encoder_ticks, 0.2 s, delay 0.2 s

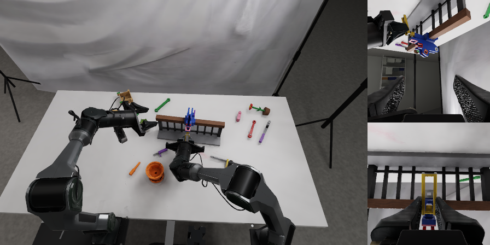R joints 45 124 -75 -80 53 -58, 370 26 106, 86 -7 -50, 7 100 -2, 21. L joints 8 87 -61 -65 56 -85, 367 176 270, 49 -71 -51, 83 56 1, 74. Camera -98 10 910, 57 4 -82, 6 -100 0
2565,3457,1190,1142,2654,1389,21,2135,3037,1348,1312,2684,1076,74

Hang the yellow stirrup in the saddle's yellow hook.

2567,3452,1190,1139,2658,1387,8,2135,3037,1348,1312,2684,1076,74
